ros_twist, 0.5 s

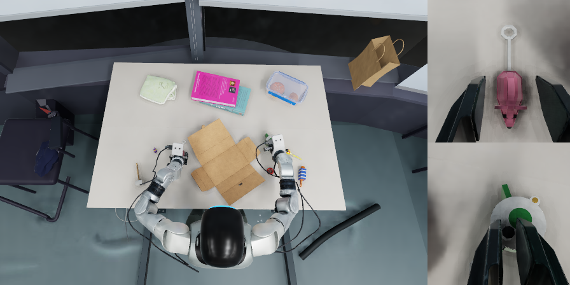R 429 -251 44, 78 17 -61, 21 -98 0, 10. L 373 183 21, 70 -6 -71, -8 -100 0, 43. Camera 57 32 1079, 33 -1 -94, 2 -100 1

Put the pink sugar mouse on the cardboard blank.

right_twist: {linear: {x: 0.000, y: -0.001, z: -0.003}, angular: {x: 0.00, y: 0.00, z: 0.00}}
right_gripper: {position: 0.004}
left_twist: {linear: {x: 0.000, y: 0.000, z: -0.007}, angular: {x: 0.00, y: 0.00, z: 0.00}}
left_gripper: {position: 0.044}
